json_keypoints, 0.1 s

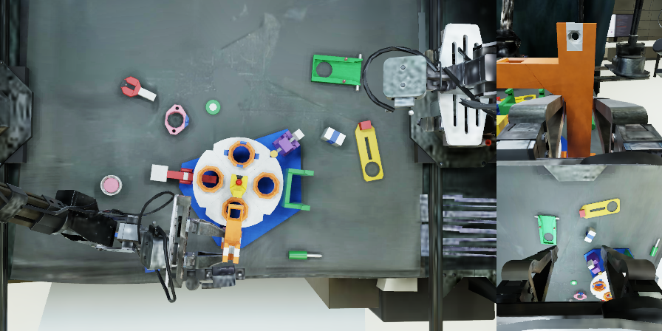R -6 -292 242, 0 10 -100, -100 1 0, 57. L -236 -6 131, -12 -99 0, -99 12 -2, 24. Camera -122 0 852, 3 -6 -100, 0 -100 6
{"right": {"points": [-6.5, -303.9, 361.0, 32.3, -292.6, 241.6, -44.8, -292.1, 241.5]}, "left": {"points": [-221.7, 113.3, 131.6, -257.2, -3.4, 130.8, -213.8, -8.4, 131.5]}}

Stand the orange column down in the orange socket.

{"right": {"points": [-6.5, -303.7, 361.1, 32.6, -292.5, 241.7, -45.1, -292.1, 241.6]}, "left": {"points": [-223.2, 112.3, 121.9, -247.2, -5.7, 120.8, -227.3, -8.0, 121.0]}}
